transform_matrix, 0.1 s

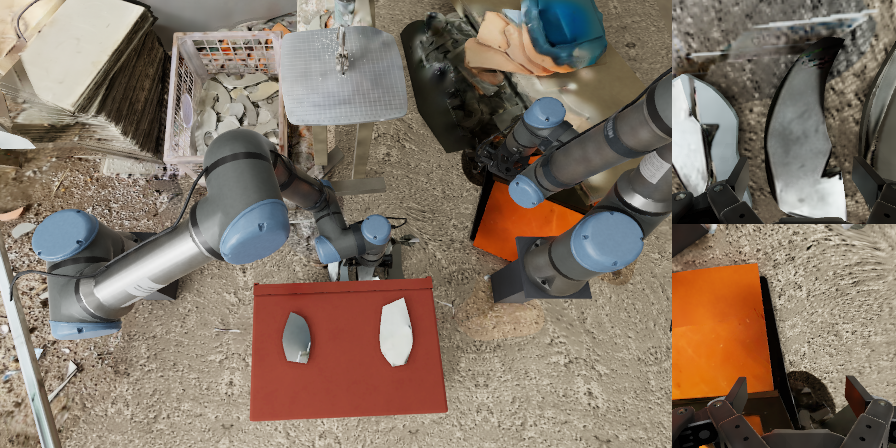R 300 -470 -373, 0 0 -100, 48 88 0, 87. L 59 -98 -561, -7 0 -100, -4 -100 0, 88. Camera -257 13 656, 36 -1 -93, 1 -100 1
right matrix: -0.877 0.480 -0.001 0.300 0.480 0.877 0.002 -0.470 0.002 0.001 -1.000 -0.373; gripper: 0.087
left matrix: 0.997 -0.039 -0.073 0.059 -0.039 -0.999 0.005 -0.098 -0.073 -0.002 -0.997 -0.561; gripper: 0.088

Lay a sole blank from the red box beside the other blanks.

right matrix: -0.877 0.480 -0.002 0.300 0.480 0.877 0.001 -0.470 0.002 0.000 -1.000 -0.373; gripper: 0.088
left matrix: 0.996 -0.038 -0.075 0.059 -0.038 -0.999 0.004 -0.098 -0.075 -0.001 -0.997 -0.550
